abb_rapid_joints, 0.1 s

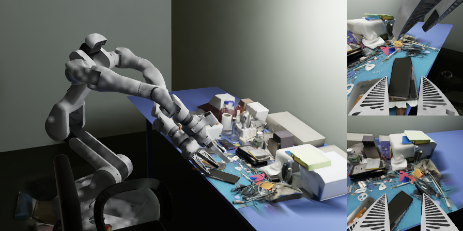R joints 55 -47 -121 -67 98 -31 13, 786 -254 134, 62 31 -72, 45 -89 0, 86. L joints -32 -16 123 -51 -130 -7 44, 723 -214 32, 82 -19 -54, -22 -97 1, 80. Camera 1066 -1665 841, -32 88 -34, 94 34 0
T_ROB_R: MoveAbsJ [54.9,-46.9,-120.7,-66.7,97.5,-31.4,13.4], vmax, fine, tool0;
T_ROB_R: g_MoveTo 85.9;
T_ROB_L: MoveAbsJ [-32.1,-15.7,123.5,-51.4,-130.1,-7.1,44.2], vmax, fine, tool0;
T_ROB_L: g_MoveTo 80.3;

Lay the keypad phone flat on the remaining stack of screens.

T_ROB_R: g_MoveTo 86.4;
T_ROB_L: MoveAbsJ [-37.4,-5.7,118.9,-63.0,-128.3,-1.5,44.5], vmax, fine, tool0;
T_ROB_L: g_MoveTo 81.8;
